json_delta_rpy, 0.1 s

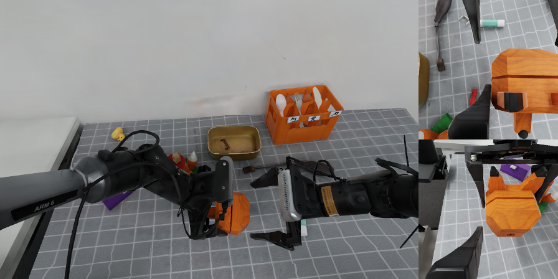R 220 -41 152, 13 82 -56, 99 -9 9, 99. L 226 30 135, 1 -55 -83, -99 10 -8, 82. Camera 11 42 616, 66 2 -75, -1 -100 -3

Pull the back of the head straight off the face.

{"right": {"position": {"x": 0.2, "y": 5.1, "z": -1.9}, "grip": 1.00}, "left": {"grip": 0.41}}
